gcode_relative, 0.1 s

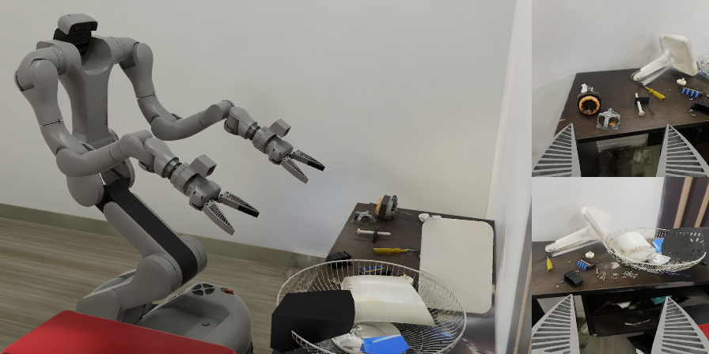R 516 -224 152, 90 0 -44, 1 -100 1, 119. L 515 223 152, 90 0 -44, 0 -100 -2, 119. Base. Camera 1297 -1477 820, -46 82 -34, 87 49 0

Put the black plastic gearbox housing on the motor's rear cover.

M100 (base) 4.8 -0.6 -0.4
